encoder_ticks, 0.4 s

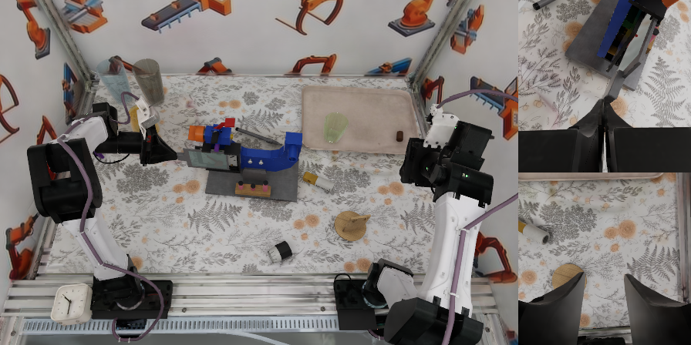R joints -22 55 61 -52 -13 -13, 241 -374 232, 70 -5 -71, -8 -100 -1, 41. L joints 10 109 72 -51 68 71, 357 223 115, 20 -92 -35, -91 -31 28, 0. Camera -172 7 954, 49 -2 -87, -1 -100 2
1794,2676,2742,1451,1901,1902,41,2166,3285,2868,1464,2826,2857,0

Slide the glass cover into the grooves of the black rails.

1794,2676,2742,1451,1901,1902,40,2138,3265,2838,1542,2821,2783,0
